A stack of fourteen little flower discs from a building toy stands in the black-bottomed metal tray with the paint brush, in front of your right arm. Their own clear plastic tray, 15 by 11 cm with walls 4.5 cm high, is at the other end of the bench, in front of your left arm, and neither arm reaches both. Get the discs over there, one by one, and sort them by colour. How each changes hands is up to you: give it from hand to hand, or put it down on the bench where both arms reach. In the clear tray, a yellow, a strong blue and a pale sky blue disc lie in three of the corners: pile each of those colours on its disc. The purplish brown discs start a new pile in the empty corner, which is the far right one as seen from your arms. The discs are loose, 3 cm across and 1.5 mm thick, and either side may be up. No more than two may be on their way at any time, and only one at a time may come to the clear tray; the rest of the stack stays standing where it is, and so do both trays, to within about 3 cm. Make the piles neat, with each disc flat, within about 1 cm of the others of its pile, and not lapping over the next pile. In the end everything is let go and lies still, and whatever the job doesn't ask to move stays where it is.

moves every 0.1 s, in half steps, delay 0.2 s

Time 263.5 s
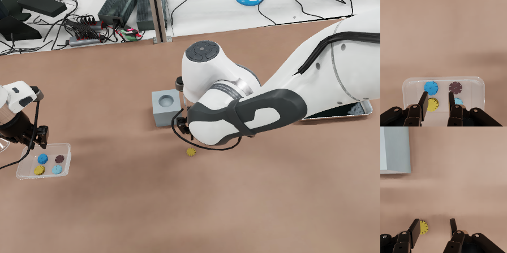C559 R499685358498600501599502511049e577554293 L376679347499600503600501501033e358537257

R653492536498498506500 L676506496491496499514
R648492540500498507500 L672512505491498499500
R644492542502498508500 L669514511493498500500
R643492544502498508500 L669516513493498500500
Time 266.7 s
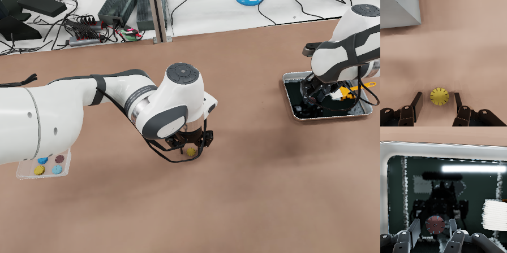C559 R595696396497600499599503513049e609553308 L488697348500600500600500503050e403580279

R504498498 L498498496
R504498498 L498498496
R504498498
R503498499
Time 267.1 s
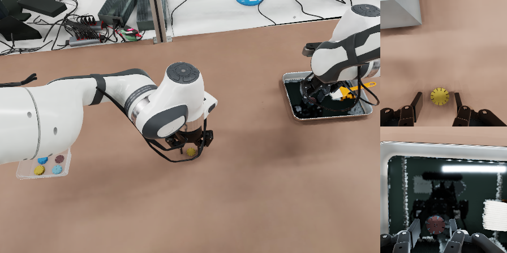C559 R595696396497600499599503513049e609553308 L488697348500600500600500503050e403580279

hold
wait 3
R500498500500500500490 L503502499
R500500500500500500490 L504506500
R500500500500500500492 L504508500500500500490
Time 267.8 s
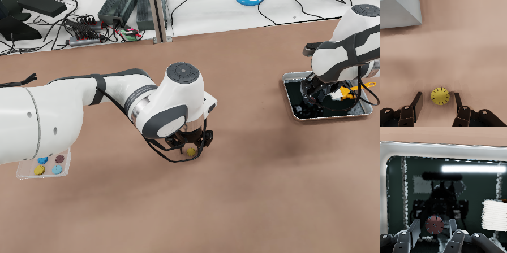C559 R595696396497600499599503513047e609553308 L487697348500600500600500503050e403580279

L504512500500500500490
L504512500500500500492
L503512502
L503510502
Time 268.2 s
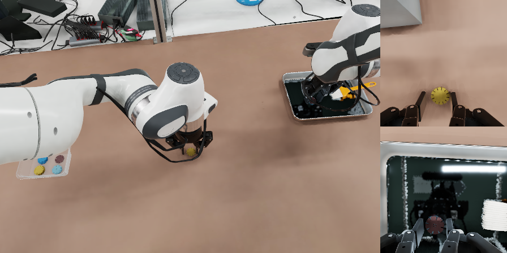C559 R595696396497600499599503513039e609553308 L487697348500600500600500502040e403580279

L505508503
L504508505
L504504505
L504502505
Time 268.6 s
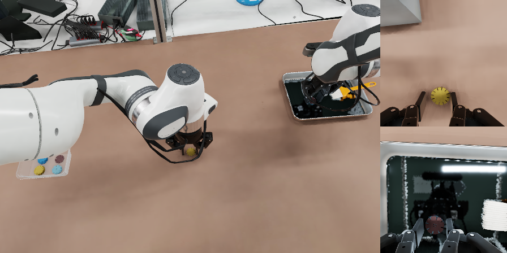C559 R595696396497600499599503513039e609553308 L487698348500600499600500502040e403581279

L502500504
hold
hold
hold
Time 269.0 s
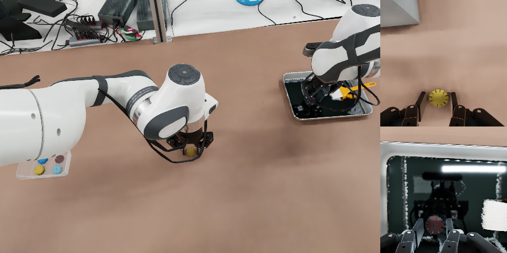C559 R595696396497600499599503513039e609553308 L488698348500600499600500503040e404581280

hold
hold
hold
hold
hold
hold
hold
hold
hold
hold
hold
R502498501
hold
hold
hold
hold
hold
hold
hold
hold
hold
hold
R500502500
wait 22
R501500503500500500489 L500500500500500500484
R501498503500500500489 L500500500500500500484
R500498500500500500490 L500500500500500500486
R500500500
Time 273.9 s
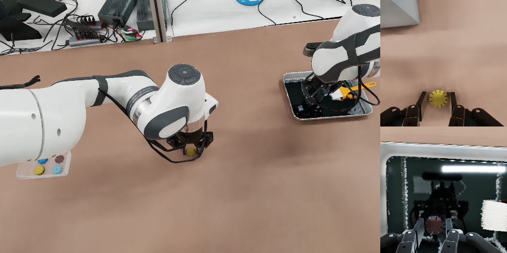C559 R595696396497600500599503513032e609553308 L488698349500600500600500503033e404581280

L500502500
L500502500
R501490498 L500490500500500500481
R500478500 L500478500
R498452499 L497450498
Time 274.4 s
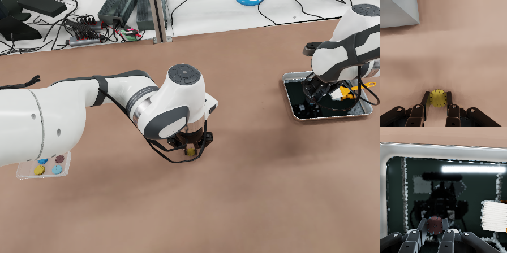C559 R595696396497600500599503513028e609553308 L488698349500600500600500502028e404581279

R497428493 L494424498
R463416476 L462402492
R430414458 L433390486
R391438437 L384410478
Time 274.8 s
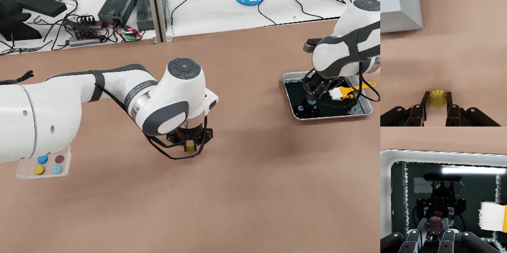C559 R595692397497600500599503513028e609551306 L488692349499600501600501502028e402577278

R365462418 L348434470
R357482409 L328464461495502497490
R361492406 L323486458497502493490
R366492412 L328496454498502492490
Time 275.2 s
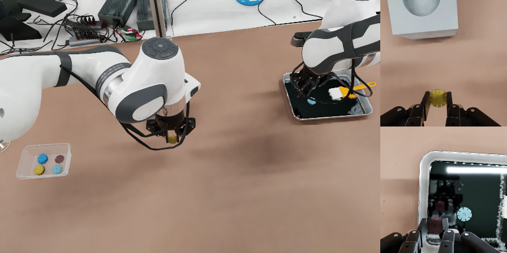C559 R578684392496600500599504514028e605547301 L472679350497600501600503503028e394563275

R372492418502504497500 L333498453498502492490
R373490424505504496500 L337494455500504493490
R374490426505504496500 L341490460501504491490
R373490428505504496500 L342488465503504492490
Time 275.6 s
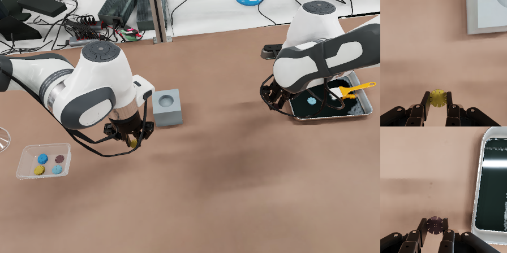C559 R552684379495600497599505514028e597546296 L440679345496600499600504504028e379548268

R370490432507504497500 L342488468504502490490
R369490438507504497500 L342488473505502492490
R367492441507504497500 L344488476505504492490
R363496443505504496500 L345488479504504493490
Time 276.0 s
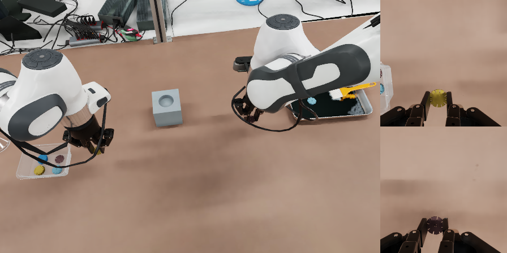C559 R534684369496600497599505514028e591546294 L416679341497600498600504504028e370541262

R362502445504504498500 L345488482504504493490
R362510445502504497500 L348488486506504494490
R362516445502504494500 L348490489507504493490
R376528452502504494500 L378516494507504493490
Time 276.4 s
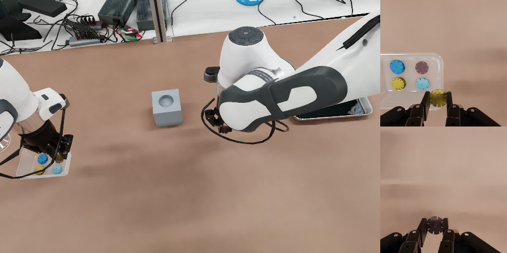C559 R512682359495600499599506514028e584548291 L389679337497600497600503504028e362536254

R390540461503504495500 L407540497506504494490
R421552475503504495500 L455560504506504494490
R446560487503504495500 L491572513506504494490
R471554498503504495500 L510568521505504496490
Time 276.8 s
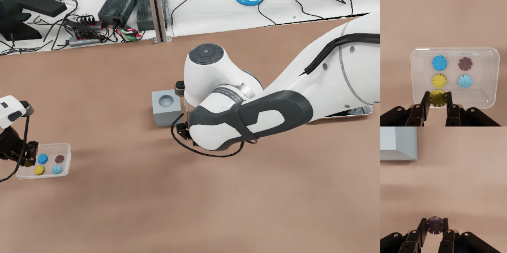C559 R492686349495600498599505514028e575554291 L367682332498600497600502504028e357534251

R484546506505504496500 L516560527505504496490
R489530510504504498500 L512544529506504499490
R491520511506504499500 L510532533506504499490
R492510509507502500500 L509518534506504499490
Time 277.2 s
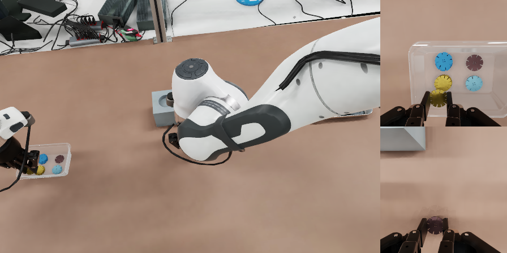C559 R489694347497600497599504513028e571559293 L367691331499600497600501504028e356536256

R495504508507502500500 L511512535506502499490
R496502507507502500500 L511508535506504499490
R496500507507502500500 L511506535506504499490
R496500507507502500500 L511506535506504499490
